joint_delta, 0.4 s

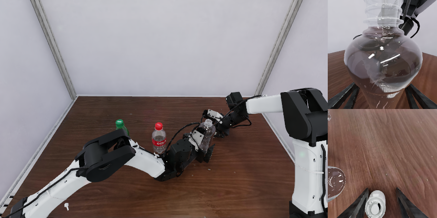R joints 11 122 80 -28 -31 -54, 433 -226 14, 19 56 -80, 95 -32 0, 56. L joints -65 149 92 50 -22 -2, 337 -170 58, 73 -68 -9, -68 -73 0, 91. Camera -161 4 645, 77 0 -64, 1 -100 0

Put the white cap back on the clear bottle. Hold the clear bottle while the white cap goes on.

R498472491457519490499 L500500498499500500501
